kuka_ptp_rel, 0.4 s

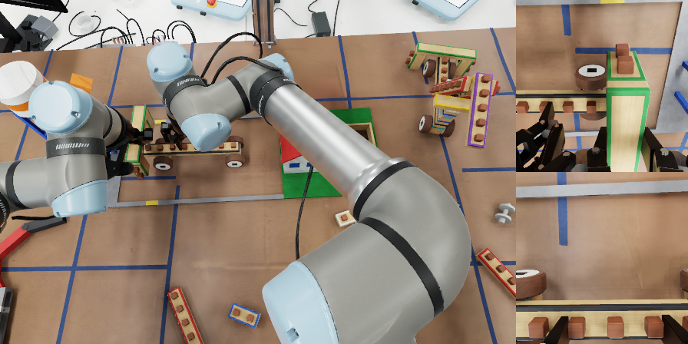R joints 122 -40 58 -111 -87 31, 609 180 70, 0 6 -100, 2 -100 -6, 77. L joints -85 -98 -118 -33 93 184, 579 307 157, 34 7 -94, -3 100 7, 31. Camera 192 -19 828, 41 5 -91, 0 -100 -5

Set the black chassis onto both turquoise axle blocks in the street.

R: GRIP(37.2)
L: PTP_REL {A1 -0.01, A2 -1.05, A3 -0.74, A4 1.79, A5 0.00, A6 -0.01}
L: GRIP(0.4)
